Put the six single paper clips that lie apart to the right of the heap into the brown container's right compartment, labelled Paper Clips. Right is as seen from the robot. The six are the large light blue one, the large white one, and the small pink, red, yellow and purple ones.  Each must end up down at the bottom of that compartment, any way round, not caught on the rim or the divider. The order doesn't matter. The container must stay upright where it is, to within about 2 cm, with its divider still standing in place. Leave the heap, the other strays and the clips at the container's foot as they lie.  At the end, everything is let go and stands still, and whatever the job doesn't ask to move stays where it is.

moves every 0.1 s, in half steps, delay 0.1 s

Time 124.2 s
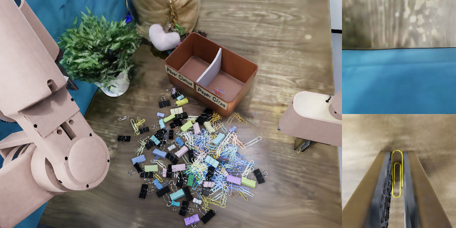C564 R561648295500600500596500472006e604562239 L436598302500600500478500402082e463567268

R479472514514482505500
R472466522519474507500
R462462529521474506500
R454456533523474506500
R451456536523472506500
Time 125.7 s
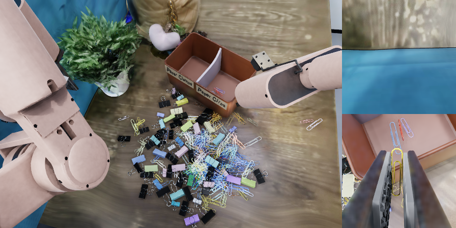C564 R524617322465583544586510550006e605560239 L436598302500600500478500402082e463567268

R471480518515482507500
R487492509506492504500
hold
hold
hold
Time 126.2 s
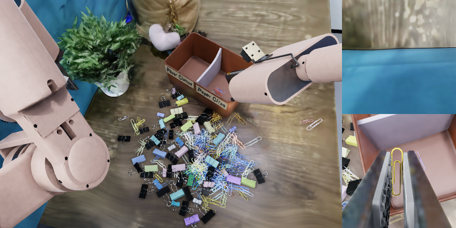C564 R520614324459579546581509557006e604561239 L436598302500600500478500402082e463567268

hold
R499502508502498500500e496502500
R492510525504498500500e480504498
R483524539506496500500e460504495
R477542544506494500500e443506492
R476560534504494498500e435506489
R473576514502492496500e435504487
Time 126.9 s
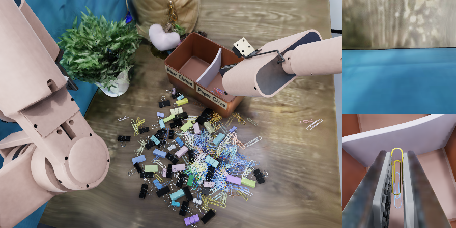C564 R517622334458577548578504562006e595562238 L436598302500600500478500402082e463567268

R472582496502490494500e439502487
R475572484500492494500e451500488
R483546485498496496500e467498492
R489518493e482496495
R496504496
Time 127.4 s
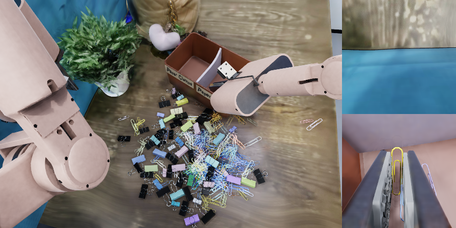C564 R512637332458579546575501566006e585562235 L436598302500600500478500402082e463567268

hold
hold
hold
R500500500500500500507
R500500500500500500507
hold
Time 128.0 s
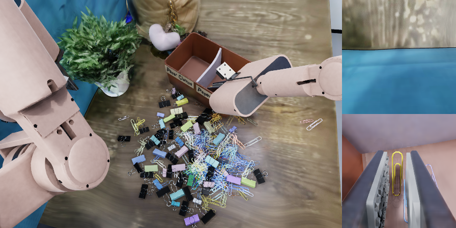C564 R512637332458579546575501566012e585562235 L436598302500600500478500402082e463567268

hold
hold
hold
R506484496
R511468489
R523450482494512506500
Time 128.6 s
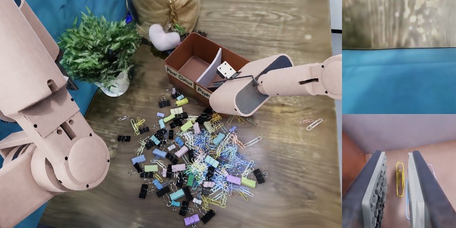C564 R513634331458579546575502566012e589564236 L436598302500600500478500402082e463567268

R530436478487524513500
R545436479487526515500
R551438480485528515500
R553452486485528515500
R551466490485530517500
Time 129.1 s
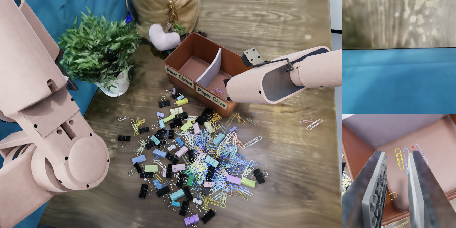C564 R523618325459579545588521542012e602568236 L436598302500600500478500402082e463567268

R530482496493516509500
R510498499e514496503
hold
hold
hold
